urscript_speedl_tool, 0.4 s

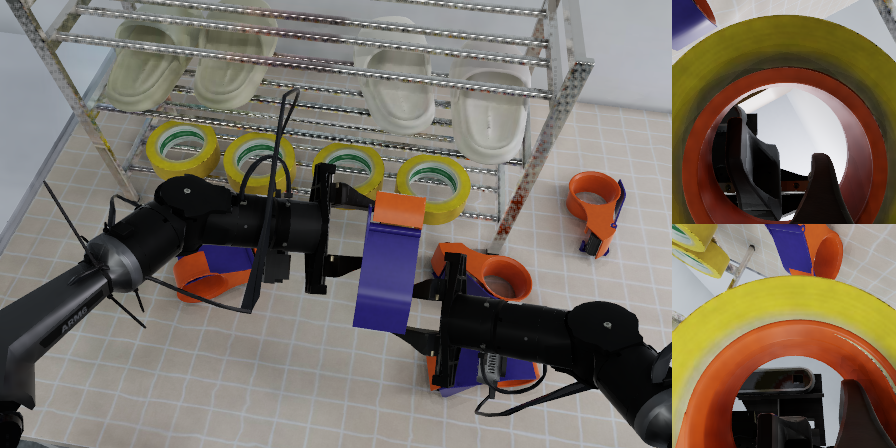R 67 567 249, -83 44 34, -12 46 -88, 32. L 47 514 320, 93 35 12, 8 -49 87, 52. Camera 768, 0 84 55, 100 0 0

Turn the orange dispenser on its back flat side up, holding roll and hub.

speedl(in_tool([0.013, 0.003, -0.021, -0.02, -0.01, -0.01]), a=5) # right
rq_move(255) # right
speedl(in_tool([0.025, -0.011, -0.078, 0.04, 0.02, 0.00]), a=5) # left
rq_move(121) # left
